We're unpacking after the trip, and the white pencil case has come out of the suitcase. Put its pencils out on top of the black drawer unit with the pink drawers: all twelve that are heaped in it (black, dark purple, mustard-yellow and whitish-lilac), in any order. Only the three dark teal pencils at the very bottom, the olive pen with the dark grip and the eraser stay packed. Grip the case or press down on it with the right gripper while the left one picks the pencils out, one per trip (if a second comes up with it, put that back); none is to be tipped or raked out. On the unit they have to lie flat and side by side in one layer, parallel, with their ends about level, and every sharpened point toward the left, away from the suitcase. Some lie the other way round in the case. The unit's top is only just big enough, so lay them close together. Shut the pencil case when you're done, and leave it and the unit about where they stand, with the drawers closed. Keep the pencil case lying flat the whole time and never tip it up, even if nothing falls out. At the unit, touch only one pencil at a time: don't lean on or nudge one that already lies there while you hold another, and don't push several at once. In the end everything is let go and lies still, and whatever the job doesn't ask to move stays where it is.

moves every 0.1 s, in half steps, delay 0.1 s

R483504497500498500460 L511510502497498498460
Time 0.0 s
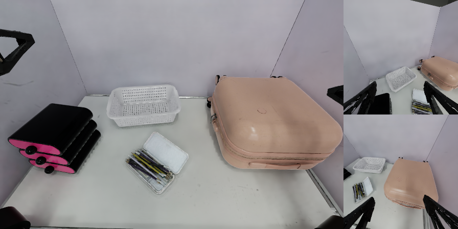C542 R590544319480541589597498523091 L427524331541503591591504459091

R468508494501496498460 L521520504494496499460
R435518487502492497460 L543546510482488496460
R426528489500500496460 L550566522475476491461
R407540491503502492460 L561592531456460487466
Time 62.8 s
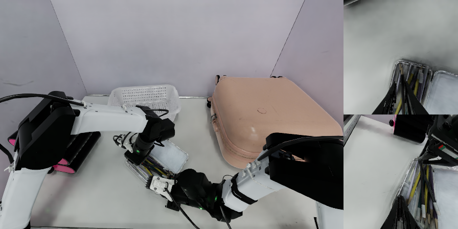C542 R487646316421548539526469591000 L465644342465593514548505587014

R503504499 L475498517510500504500
R503504499 L476492516508498505500
R503504499 L485488509508498505500
R503504499 L496484507507498507500
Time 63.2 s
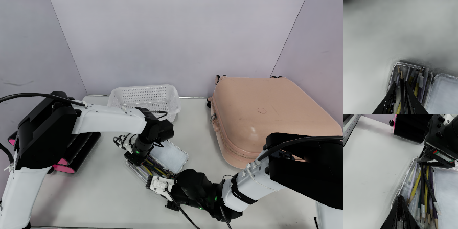C542 R487646316421548539526469591000 L465646342466593515549504587014

R503504499 L496484507507498507500
R503504499 L496484507506498506500
R503504499 L490488505505498508500
R503504499 L485490502505498508500
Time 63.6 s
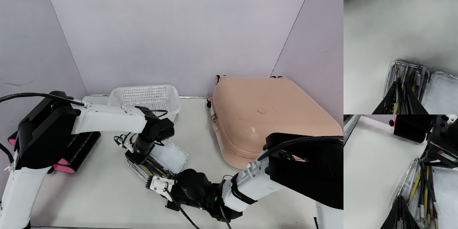C542 R487646316421548539526469591000 L466645343467593516549503587014

R503504499 L485490502504498509500
R503504499 L485490502504498509500
R503504499 L485490502504498509500
R502504501 L485490502504498509500
R503504499 L485490502504498509500
R503504499 L486490503505498508500
R503504499 L489494503506498506500
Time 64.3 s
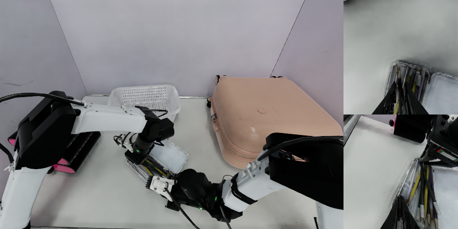C542 R487646316421548539526469591000 L465645343465592516549503587014

R503504499 L493496503
R503504499 L494498501
R503504499 L496498500
R503504499
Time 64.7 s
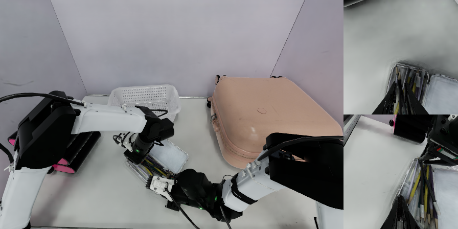C542 R487646316421548539526469591000 L464644344464592517549503587014

R503504499
R503504499
R503504499
R503504499
R503504499
R503504499
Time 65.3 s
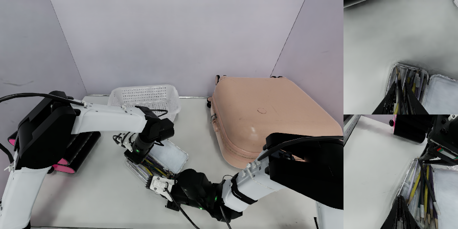C542 R487646316421548539526469591000 L464644344463591518548502588014

R503504499
R503504499
R503504499 L497500498497500501487
R503504499 L498500499497500501487
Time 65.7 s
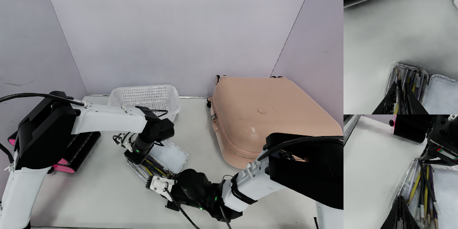C542 R487646316421548539526469591000 L464644344463591518548502588007

R503504499 L498498499500500500494
R503504499
R503504499
R503504499
R503504499
R503504499
R503504499 L506474501502500497496
R503504499 L511448505504500493496
R503504499 L515428502504500493496
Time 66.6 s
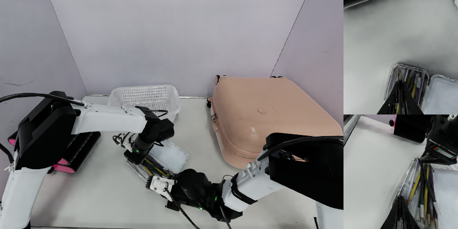C542 R487646316421548539526469591000 L463644343462591517548503588005

R503504499 L519410503504500493496
R503504499 L522394499505500489496
R503504499 L514390492500500488496
R503504499 L508398472492500479496
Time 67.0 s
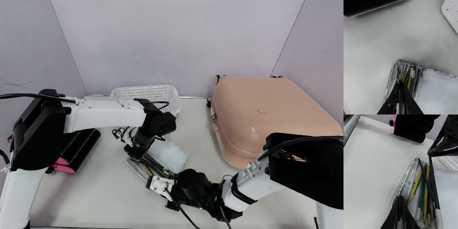C542 R487646316421548539526469591000 L466633343464592519548501588005

R502504501 L510406457484500466496
R503504499 L517430442477500457496
R503504499 L522452436471502451496
R503504499 L517482450476504463496
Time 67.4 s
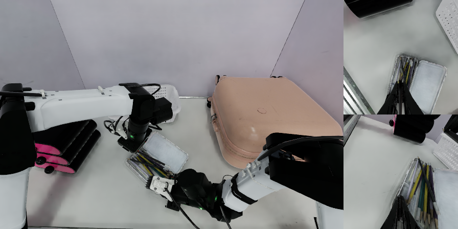C542 R487646316421548539526469591000 L466621337478597514547498588005

R503504499 L519498470481504474496
R503504499 L521520492486502484496
R503504499 L519538503489502491496
R503504499 L516536505493502493496
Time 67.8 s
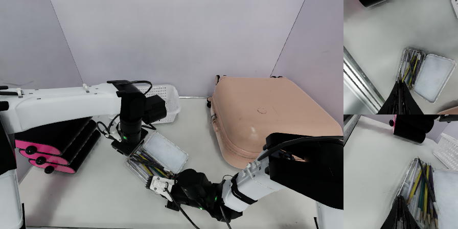C542 R487646316421548539526469591000 L466621332483598507547502588005

R503504499 L515530507493502493496
R503504499 L516522508493502493496
R503504499 L516518508494502494496
R503504499 L514518509494502494496
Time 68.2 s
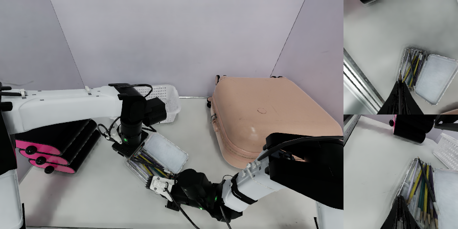C542 R487646316421548539526469591000 L466623332484598507547502588005

R503504499 L514516509494502494496
R502504501 L514516509494502494496
R503504499 L514516509494502494496
R503504499 L512516507494502494496
R503504499 L512516507494502494496
R502504501 L512516507494502494496
R503504499 L512516507494502494496
R503504499 L512516507494502494496
R503504499 L512514507494502494496
R502504501 L508510505495502497496
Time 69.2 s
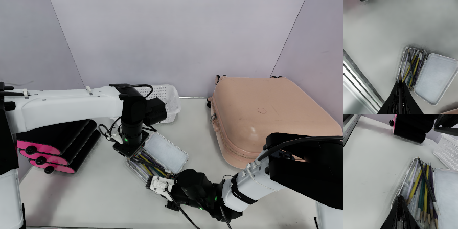C542 R487646316421548539526469591000 L467625333485599505547503588005

R503504499 L506504501
R503504499 L504498500
R503504499 L504496500
R503504499 L506496501
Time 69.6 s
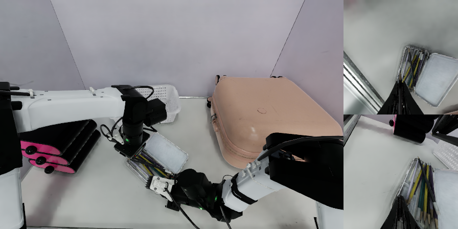C542 R487646316421548539526469591000 L468625333486599503548504588005

R503504499 L504496500
R503504499 L505496503
R503504499 L505496503
R503504499 L505496503
R503504499 L505496503
R502504501 L505496503
R503504499 L501478506503500495496
R503504499 L496458510504500493496
R503504499 L482418517509498489496
R503504499 L469382523513496487496
R503504499 L440346528522492488496
R502504501 L420324530528488489496
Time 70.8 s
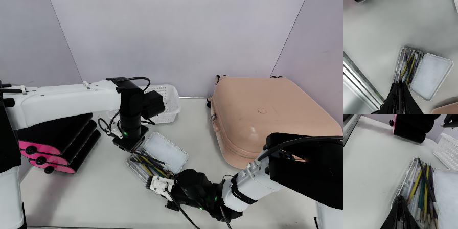C542 R487646316421548539526469591000 L466616337491599507546498589005

R502504501 L389330537533482492496
R503504499 L369346543536478499496
R503504499 L346384550537476505496
R502504501 L336408555540476508496
